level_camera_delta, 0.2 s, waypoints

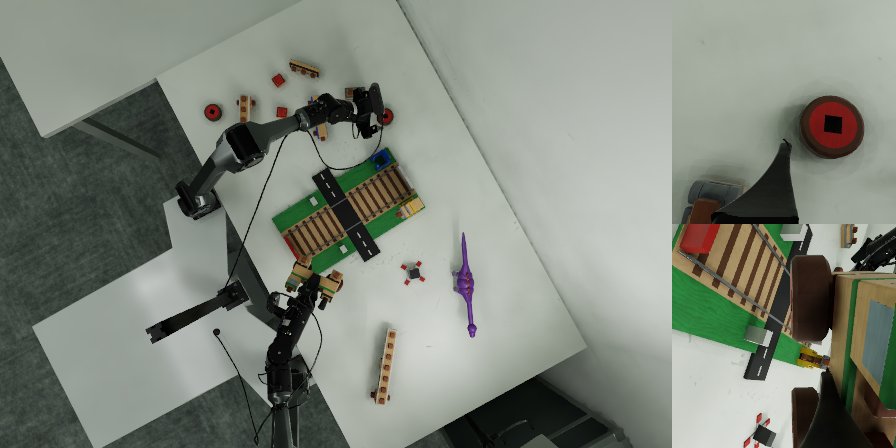R -54 1148 -104, 37 51 78, 16 -86 48, 31. L 126 1275 382, 62 77 14, 22 1 -98, 75. Camera 1331, 0 100 4, 100 0 0

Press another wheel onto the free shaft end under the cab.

R500501500500501499469 L500500500500500500501
